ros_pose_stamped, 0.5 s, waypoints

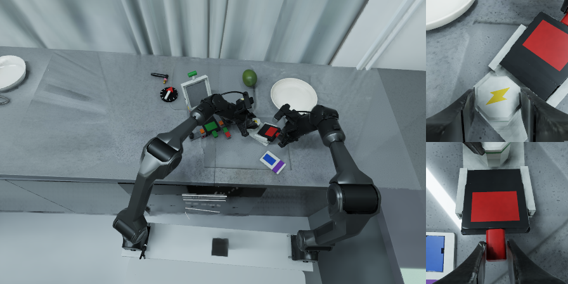R 357 -207 67, 21 30 -93, 81 -58 0, 17. L 422 -107 46, 13 -75 -65, -98 -18 0, 36. Camera -115 28 873, 47 2 -88, 6 -100 1
right_pose: {position: {x: 0.3566, y: -0.2071, z: 0.0670}, orientation: {x: -0.873, y: -0.450, z: -0.166, w: 0.086}}
right_gripper: {position: 0.0167}
left_pose: {position: {x: 0.4219, y: -0.1067, z: 0.0463}, orientation: {x: 0.697, y: -0.583, z: 0.319, w: 0.269}}
left_gripper: {position: 0.0358}

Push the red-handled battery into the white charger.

right_pose: {position: {x: 0.3636, y: -0.1979, z: 0.0624}, orientation: {x: -0.873, y: -0.449, z: -0.169, w: 0.086}}
right_gripper: {position: 0.0000}
left_pose: {position: {x: 0.4219, y: -0.1074, z: 0.0464}, orientation: {x: 0.697, y: -0.583, z: 0.319, w: 0.268}}
left_gripper: {position: 0.0000}
